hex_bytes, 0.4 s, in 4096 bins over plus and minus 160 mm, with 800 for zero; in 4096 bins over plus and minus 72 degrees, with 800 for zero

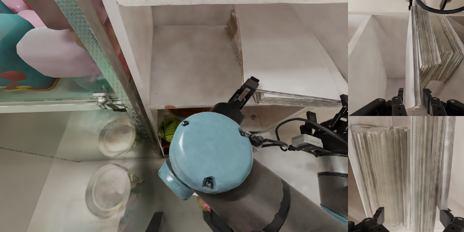R 465 305 198, 38 0 93, 0 -100 0, 87. L 212 261 228, 66 1 75, 0 100 -1, 35. Camera 410, 2 89 46, 100 -2 0

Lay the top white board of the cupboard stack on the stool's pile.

7CF9065CC7FC81E8002AF7FC7E481A800800800FEF
